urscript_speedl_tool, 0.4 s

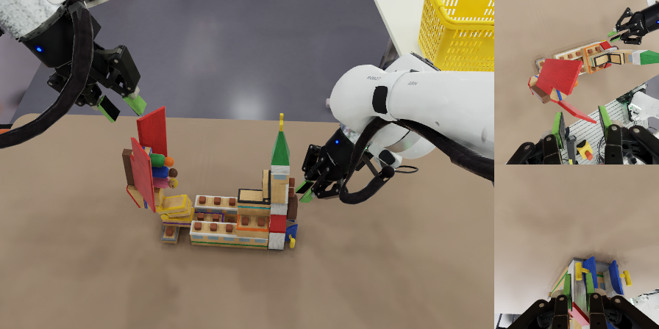R 123 711 490, -50 85 -17, 32 0 -95, 20. L -189 435 456, 42 91 -3, 89 -42 -14, 46. Camera 778, 0 78 62, 100 0 0

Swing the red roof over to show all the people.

speedl(in_tool([0.000, 0.000, 0.000, 0.00, 0.00, 0.00]), a=5) # right
rq_move(195) # right
speedl(in_tool([0.002, 0.044, 0.020, 0.41, 0.03, -0.58]), a=5) # left
rq_move(122) # left
